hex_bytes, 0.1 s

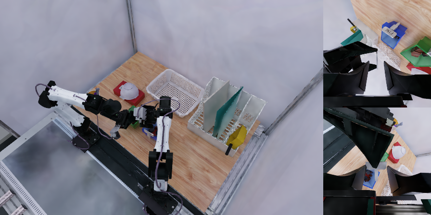R -106 1002 594, -82 50 28, 4 -43 90, 65. L -137 998 585, 74 66 -8, -58 70 40, 42. Camera 1235, 0 84 55, 100 0 0

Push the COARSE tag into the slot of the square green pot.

800800800800800800B737FF80581B8097F37F67D8
